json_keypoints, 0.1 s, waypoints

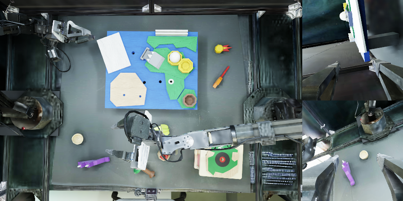R -72 107 276, -3 95 -31, 92 -10 -39, 59. L 289 228 112, -18 -98 -8, 10 6 -99, 49. Camera 6 -14 861, 5 2 -100, 0 -100 -2
{"right": {"points": [-69.2, -6.8, 312.7, -108.5, 111.3, 290.9, -36.3, 103.4, 260.5]}, "left": {"points": [310.4, 346.1, 121.5, 292.1, 230.5, 78.0, 285.0, 226.4, 146.5]}}

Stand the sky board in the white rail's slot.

{"right": {"points": [-70.3, -6.2, 313.6, -108.9, 111.8, 290.5, -36.6, 103.2, 260.4]}, "left": {"points": [296.0, 350.3, 102.7, 274.4, 233.8, 63.0, 272.7, 231.2, 132.4]}}
